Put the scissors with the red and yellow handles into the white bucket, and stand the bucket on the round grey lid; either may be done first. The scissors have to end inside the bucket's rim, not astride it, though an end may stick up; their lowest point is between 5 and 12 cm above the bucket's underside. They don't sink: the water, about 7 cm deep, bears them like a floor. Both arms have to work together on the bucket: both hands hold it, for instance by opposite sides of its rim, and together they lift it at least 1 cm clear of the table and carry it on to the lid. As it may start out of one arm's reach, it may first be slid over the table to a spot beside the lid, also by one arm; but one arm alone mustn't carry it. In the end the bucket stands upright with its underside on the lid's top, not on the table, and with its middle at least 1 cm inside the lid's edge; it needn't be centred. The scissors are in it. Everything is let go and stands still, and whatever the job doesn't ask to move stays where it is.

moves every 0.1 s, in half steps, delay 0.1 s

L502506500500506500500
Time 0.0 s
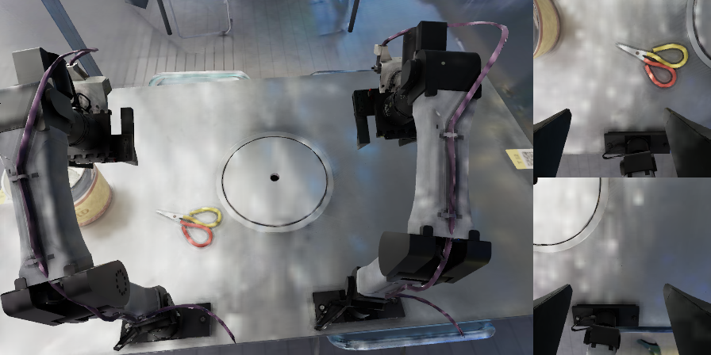C559 R553635350495590543600501509087 L416633338496588547600501507087

L506512499498510500500
L514528500496526499495
L524536502498540500495
L535548499496558499493
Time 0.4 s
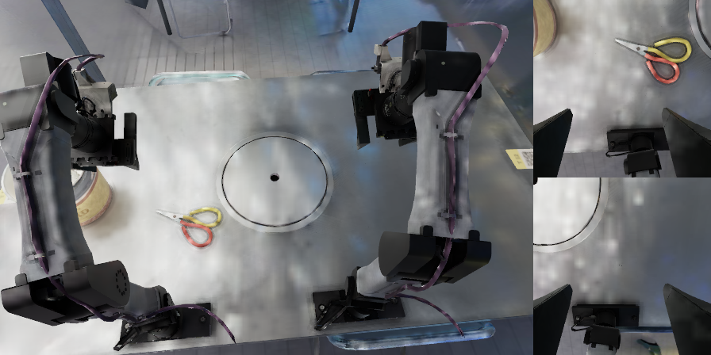C559 R553635350495590543600501509087 L416638338498590543600501502084

L543552496498568500500
L551552497500576500494
L551554499500578500500
L551554499500580502493
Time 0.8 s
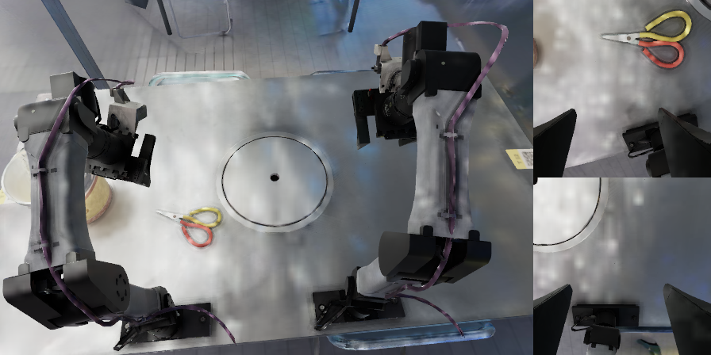C559 R553635350495590543600501509087 L421649337511593534596499471076

L551554499500580502495
L548554501502580502493
L548558503502578502500
L546560503499578504494
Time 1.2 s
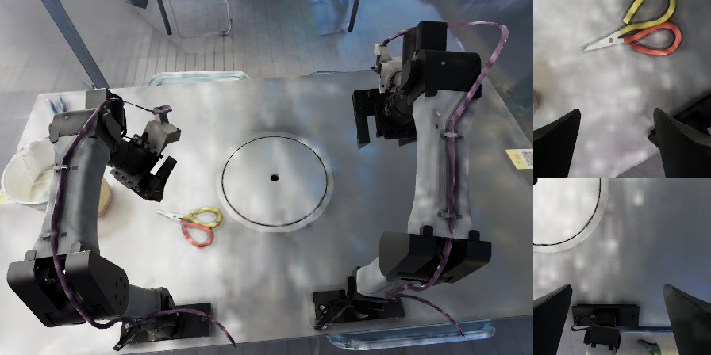C559 R553635350495590543600501509087 L428660336521595523577499437068

L546564503499578504500
L544568504497578504493
L544570502497578506495
L542570502499576506493
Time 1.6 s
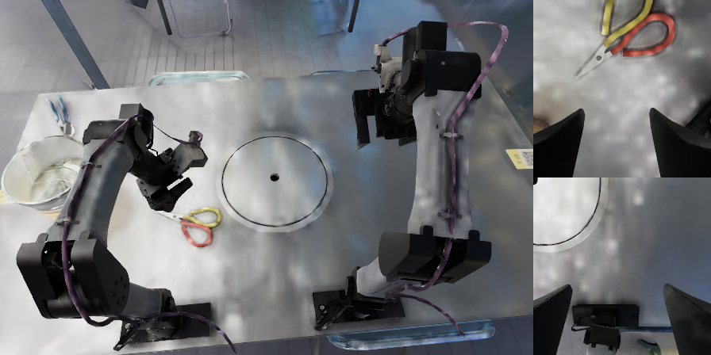C559 R553635350495590543600501509087 L435672335524596511547498412060

L540568502501576506500
L534570501501576508493
L530572500501576510500
L526570502502572510494
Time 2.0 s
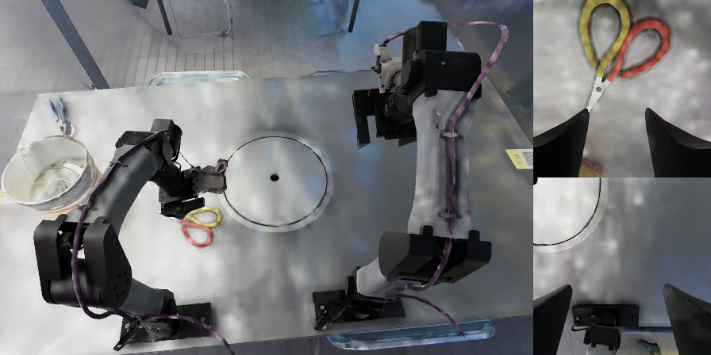C559 R553635350495590543600501509087 L441684335523597500510498401052

L522564501502568510500
L516556500503556508500
L512552502503546507500
L508542501501530504500
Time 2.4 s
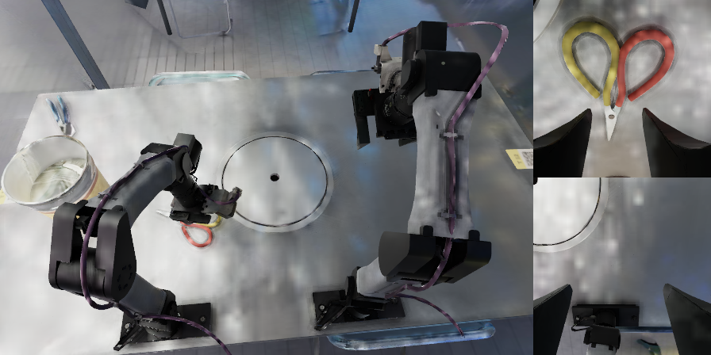C559 R553635350495590543600501509087 L445694335517598494478498402048

L506534501500518502500
L504520501500508500500
L504510501
L504504501
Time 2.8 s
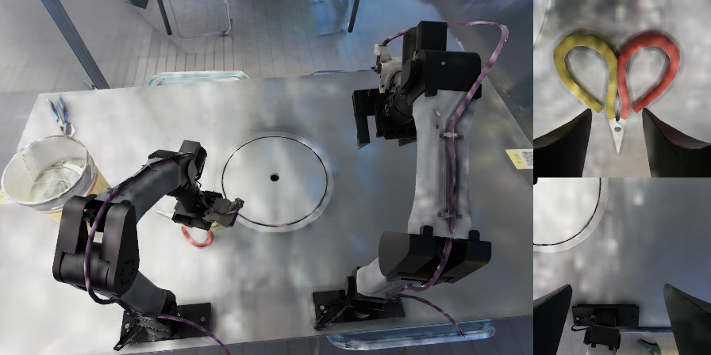C559 R553635350495590543600501509087 L445699335515599493470498405048

L504502501
L504504501
L504504501
L504502501
L504502501
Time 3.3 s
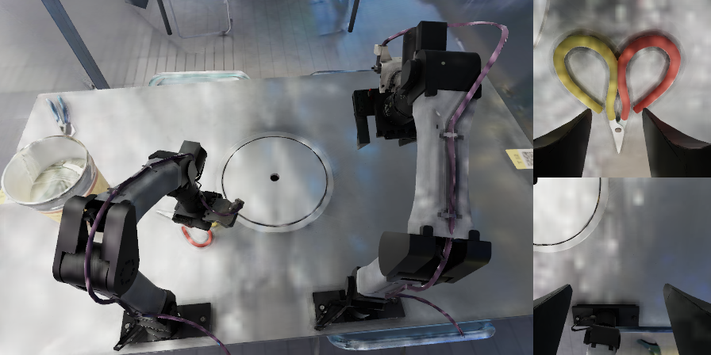C559 R553635350495590543600501509087 L445700335515599493469498405048

hold
hold
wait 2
L504508499
L504516499
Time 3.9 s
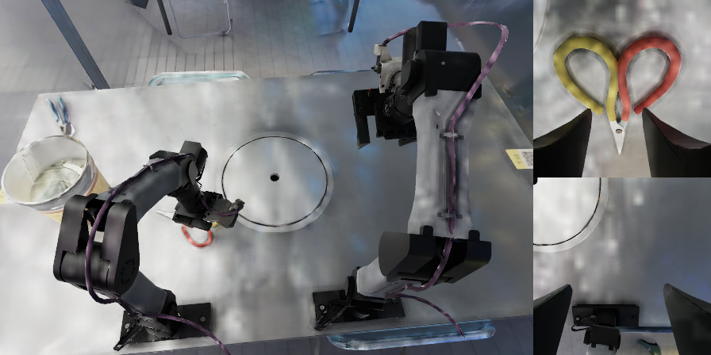C559 R553635350495590543600501509087 L445700335515599493469498405048

L505532495
L505540493496500499500
L505540493
L503534492
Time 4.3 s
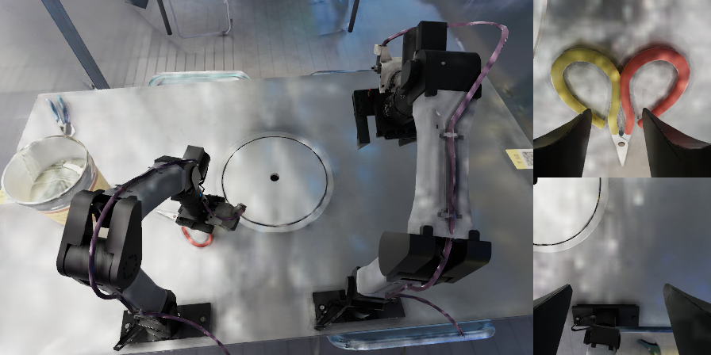C559 R553635350495590543600501509087 L446705335515599494468499405048

L503522494
L501514494
L503510496498498500488
L501508496498498500488
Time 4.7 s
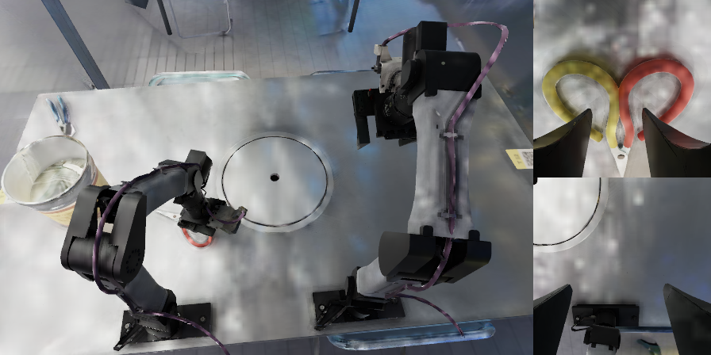C559 R553635350495590543600501509087 L446708335515599493467499406045

L499508492496498499494
L499508490
L499508490
L499508490
L499508490496498499463
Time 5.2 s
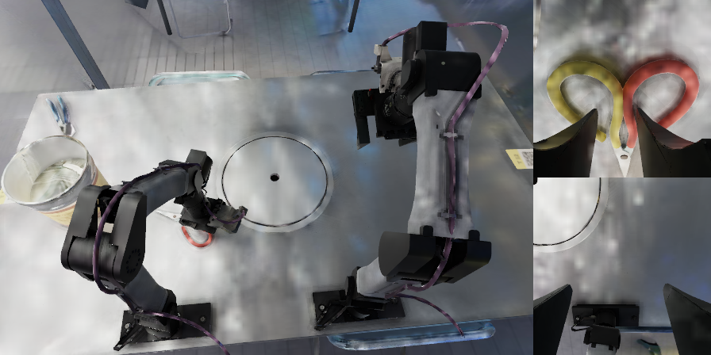C559 R553635350495590543600501509087 L447708335515599494467499406036

L499508490496498499463
L499508490496498499480
L499508490496498499479
L499508490496498499479
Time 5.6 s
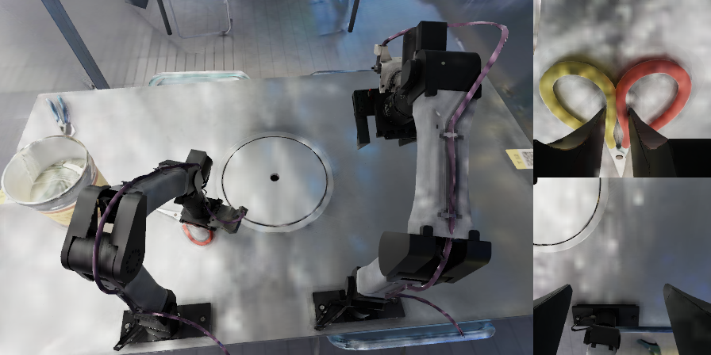C559 R553635350495590543600501509087 L447708335515599494467499406021

L499508490
L499508490
L499508490
L499508490
L499508490
L499508490
L499508490
L499508490
L499496490
L498484490
L495452495496496497490
L490418501498494498490
L488396525508480489490
L488384553519466481490
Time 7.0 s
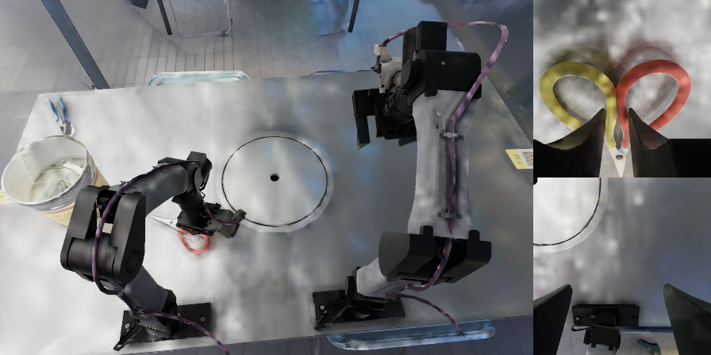C559 R553635350495590543600501509087 L445705329513598483468488406021

L482388552520456477490
L482396542516454476490
L478398537516452476490
L476398537516450474490
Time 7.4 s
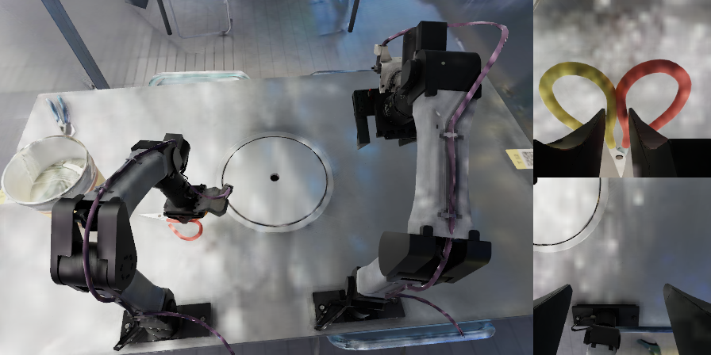C559 R553635350495590543600501509087 L441693332524596488487491401021

L472398538518450474490
L470398538520450475490
L468398538520452475490
L464398535522452477490
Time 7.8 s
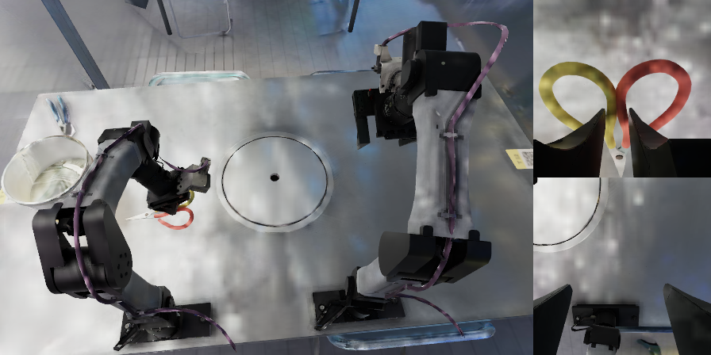C559 R553635350495590543600501509087 L435682335537593496513491401021

L461400535524452477490
L459402532524452477490
L457402530525452479490
L457402532527452480490
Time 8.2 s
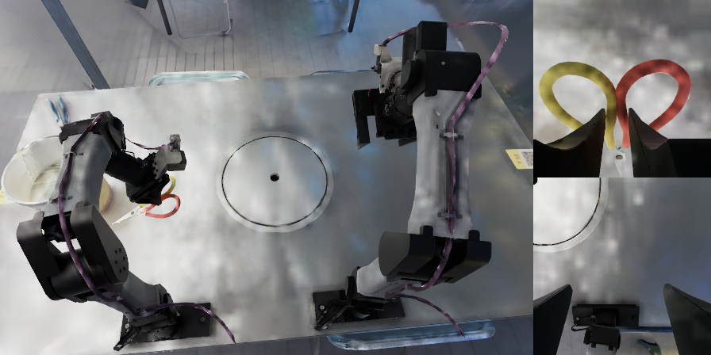C559 R553635350495590543600501509087 L427673338545589510537492407021

L455402530527452480490
L453402527527452482490
L451402527529452482490
L452404525529452482490
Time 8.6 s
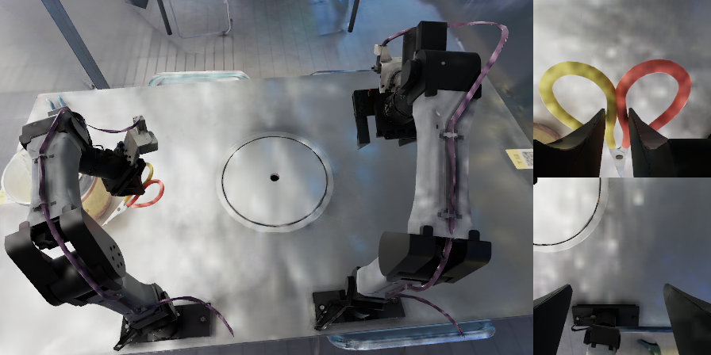C559 R553635350495590543600501509087 L418665342548583528558494419021

L450406525529452484490
L450404525530452486490
L447404529532454487490
L446402524534452489490
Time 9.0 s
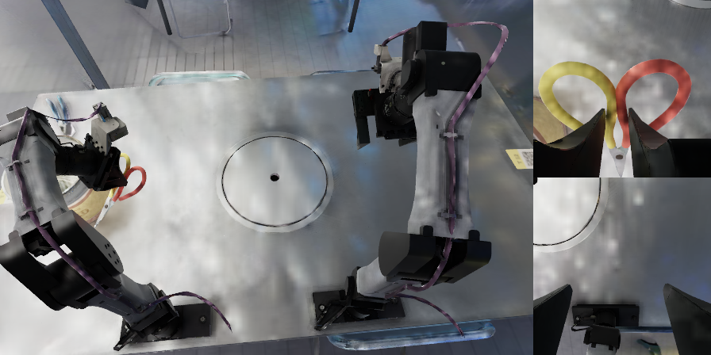C559 R553635350495590543600501509087 L408659344544577546577494436021

L446400524534452491490
L446398520534452491490
L447398518534454491490
L445400516533454493490
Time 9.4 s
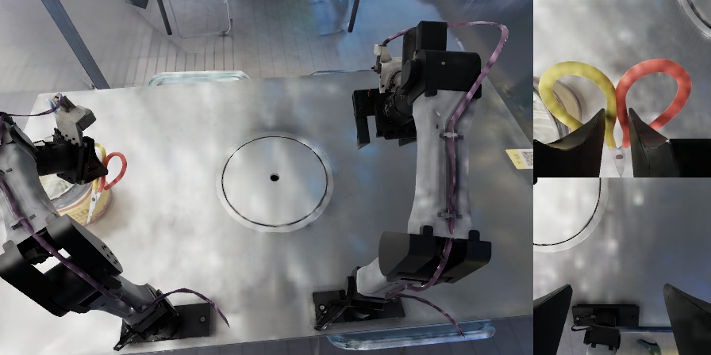C559 R553635350495590543600501509087 L397653348533569564590496457021

L445402514533454493490
L448404510533454493490
L438406509527462492490
L428412508520472491490
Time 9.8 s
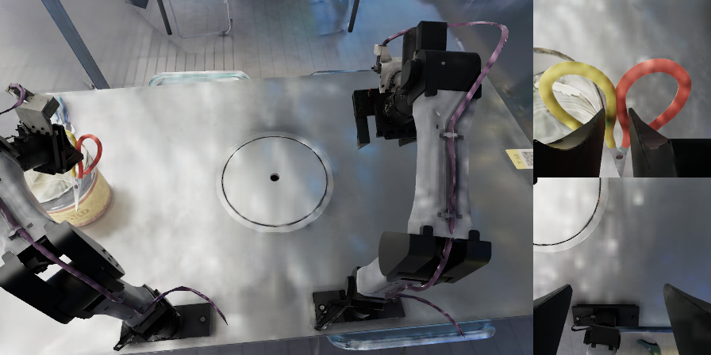C559 R553635350495590543600501509087 L385644353516559579598500480021

L404410518515484496490
L389408526514492502490
L393420527513498506490
L401426524515502510490
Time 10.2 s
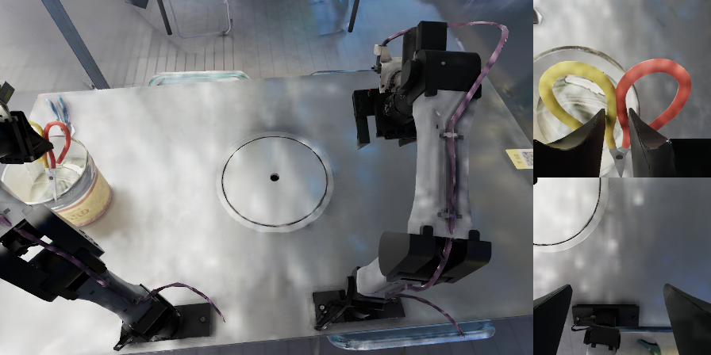C559 R553635350495590543600501509087 L368638355511557581599493491021

L420436519514504512490
L433444516516504515490
L460456508516504515490
L479464503514504512490
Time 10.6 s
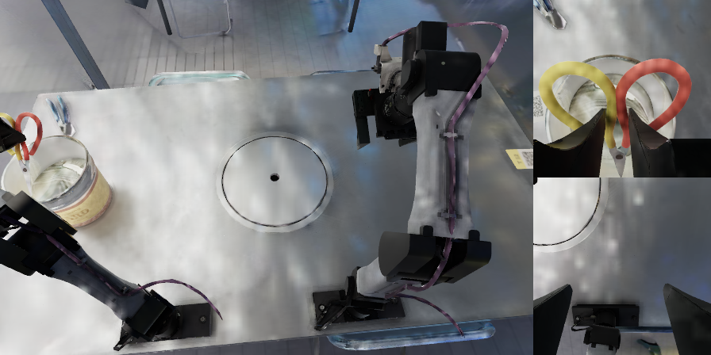C559 R553635350495590543600501509087 L355636359511557582599492492021

L494458499512504512490
L498458500513504510490
L496458499513504510490
L498458498513504510490
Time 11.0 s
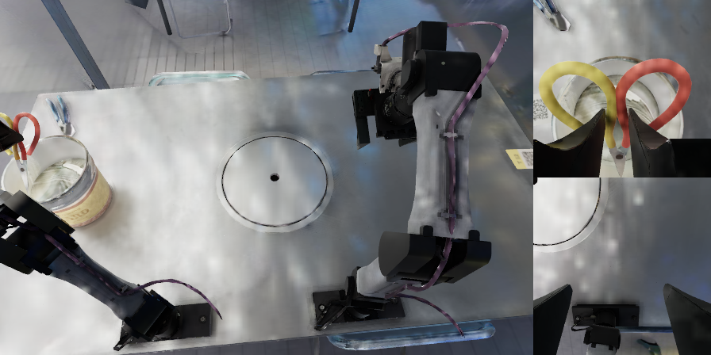C559 R553635350495590543600501509087 L353637359511556582599493491021

L498458498513502510490
L499456496511502510490
L499460496509502509490
L503468496507502507490
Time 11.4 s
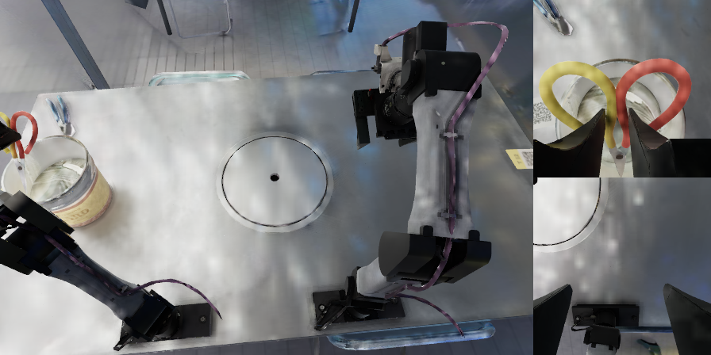C559 R553635350495590543600501509087 L353634359511554584599496490021

L502488498
L502496498
hold
hold
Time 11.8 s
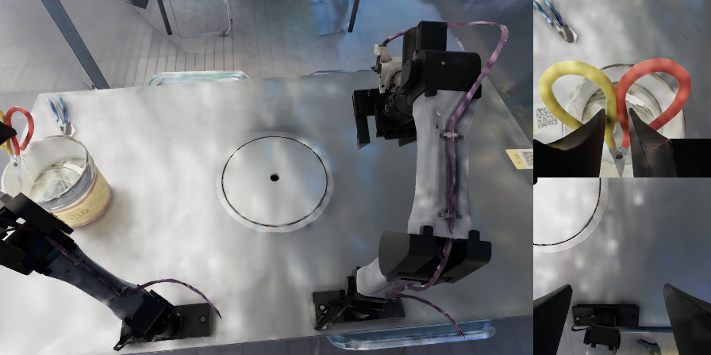C559 R553635350495590543600501509087 L353632359510552585599498489021

hold
hold
hold
hold
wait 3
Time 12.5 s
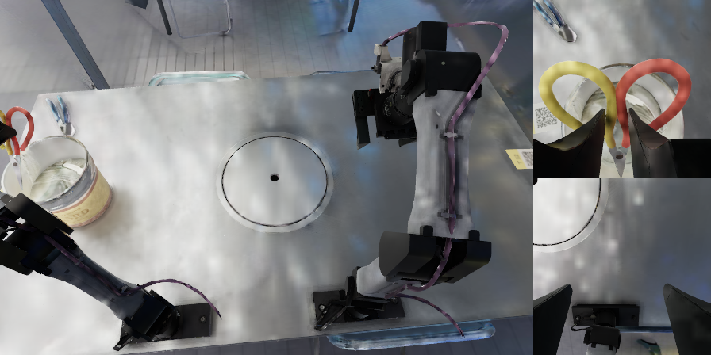C559 R553635350495590543600501509087 L353631359510552585599498489021

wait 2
L500510502498498502490
L501522504494498501490
L506554511486498502490
L512582514476498500490
L516600516469498502490
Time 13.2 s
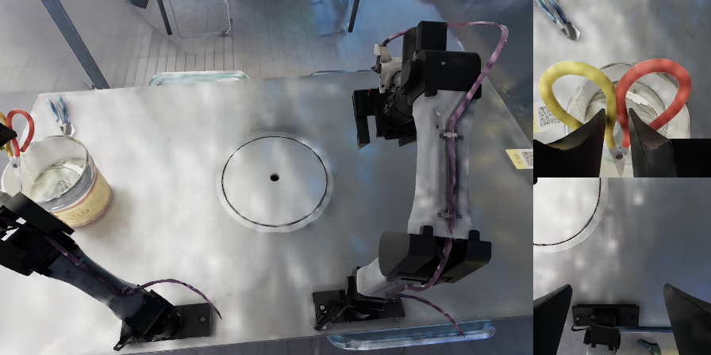C559 R553635350495590543600501509087 L352635360509554584600499490021

L517608519467500503490
L512610512467498505490
L509612507467498507490
L508608503469498505490
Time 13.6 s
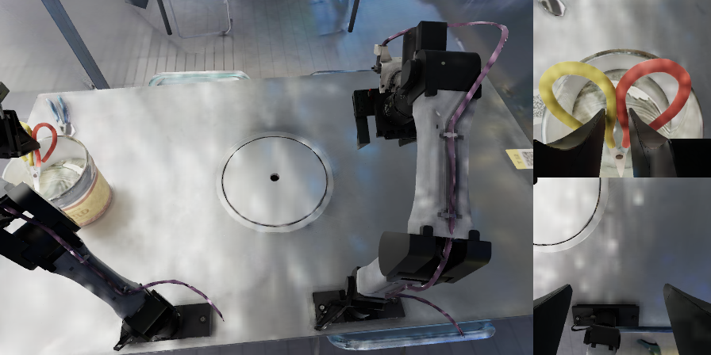C559 R553635350495590543600501509087 L354651364509566575599498490021

L508604503473498506490
L506594501479498503490
L508588497484498500490
L509566495490498501490
